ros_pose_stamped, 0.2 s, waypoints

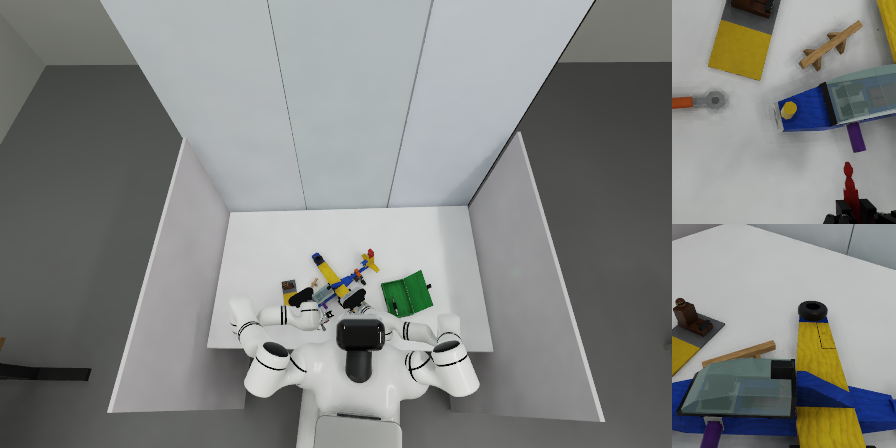R 323 27 62, 54 38 -75, 59 -80 3, 50. L 217 112 87, 13 -12 -98, 45 -88 17, 12. Camera -90 41 1522, 46 2 -89, 0 -100 -2
right_pose: {position: {x: 0.3234, y: 0.0271, z: 0.0619}, orientation: {x: -0.887, y: -0.297, z: -0.339, w: 0.098}}
right_gripper: {position: 0.0497}
left_pose: {position: {x: 0.2169, y: 0.1116, z: 0.0873}, orientation: {x: 0.967, y: 0.238, z: 0.048, w: 0.075}}
left_gripper: {position: 0.0123}

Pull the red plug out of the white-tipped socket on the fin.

right_pose: {position: {x: 0.3233, y: 0.0271, z: 0.0618}, orientation: {x: -0.887, y: -0.297, z: -0.339, w: 0.099}}
right_gripper: {position: 0.0073}
left_pose: {position: {x: 0.2081, y: 0.0969, z: 0.0615}, orientation: {x: 0.940, y: 0.338, z: 0.038, w: 0.038}}
left_gripper: {position: 0.0000}
